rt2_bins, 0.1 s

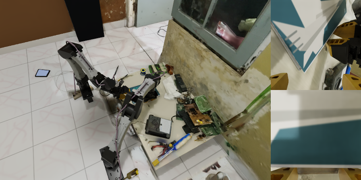R 406 -28 20, -1 3 -100, 100 -8 -2, 40. L 267 55 73, 76 -36 -54, 48 -26 84, 55. Camera 55 -517 938, 26 54 -80, 90 -44 0

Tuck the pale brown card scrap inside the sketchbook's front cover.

0 128 128 128 128 128 128 159 128 129 129 128 128 128 106
